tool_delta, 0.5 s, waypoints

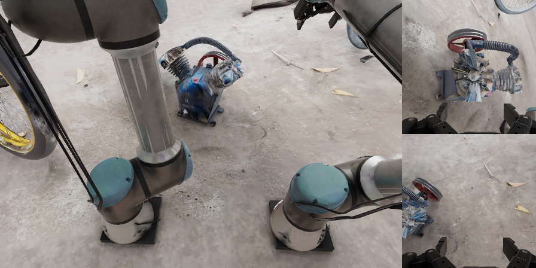R 318 324 728, -2 89 45, 100 -1 6, 88. L -187 471 860, 73 68 -7, 62 -70 -36, 88. Camera 751, -1 72 69, 100 2 0

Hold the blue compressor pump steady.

R593414624530481440500 L500500500
